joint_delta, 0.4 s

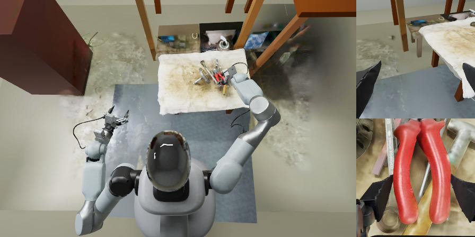R joints 46 54 -120 61 113 -21 -13, 715 -346 35, 50 15 -85, 38 -92 6, 68. L joints 103 -55 -71 -134 -47 27 17, 418 327 216, 92 -27 -28, -28 -96 -2, 92. Camera -17 -34 1269, 33 1 -94, 1 -100 -1

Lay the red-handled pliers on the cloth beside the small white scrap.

R569482493538494463498459
